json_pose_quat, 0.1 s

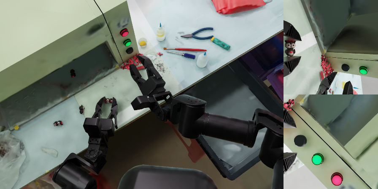R 518 100 80, 85 52 0, 37 -60 71, 48. L 375 210 35, 93 -6 -36, -7 -100 0, 31. Camera 147 -4 878, 29 10 -95, 1 -100 -10
{"right": {"position": [0.518, 0.100, 0.080], "rotation": [0.086, 0.555, 0.440, 0.701], "gripper": 0.048}, "left": {"position": [0.375, 0.210, 0.035], "rotation": [0.019, 0.823, -0.027, 0.567], "gripper": 0.031}}

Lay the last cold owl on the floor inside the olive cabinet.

{"right": {"rotation": [0.086, 0.555, 0.439, 0.701]}, "left": {"position": [0.382, 0.210, 0.051], "rotation": [0.018, 0.819, -0.026, 0.572], "gripper": 0.000}}
